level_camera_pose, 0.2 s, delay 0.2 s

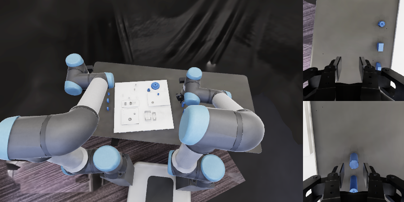R 231 1004 557, 0 100 -1, 100 0 8, 30. L -363 937 583, 0 100 0, 100 0 9, 28. Camera 1080, 1 87 48, 100 -1 0
R558751389500600499600500508030 L409734396500600500600500509028

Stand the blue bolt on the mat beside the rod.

R557750390500600499600500509030 L409734396500600500600500508028
